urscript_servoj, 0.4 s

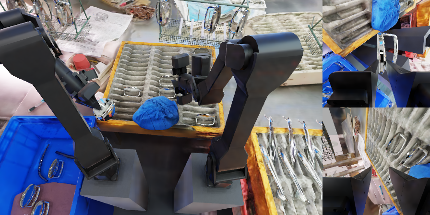R joints 12 106 27 47 -20 85, 371 -22 213, 71 49 -50, -48 -19 -86, 32. L joints 35 116 68 -77 18 70, 203 242 220, -26 -56 -78, -38 -68 62, 11. Camera -118 -1 737, 54 3 -84, 6 -100 1
servoj([0.2018, 1.8490, 0.4643, 0.8246, -0.3469, 1.4805]) # right
rq_move(159) # right
servoj([0.6190, 2.0225, 1.1909, -1.3443, 0.3129, 1.2171]) # left
rq_move(223) # left

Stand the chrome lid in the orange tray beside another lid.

servoj([0.1176, 1.8295, 0.4835, 0.7608, -0.3441, 1.4809]) # right
rq_move(243) # left
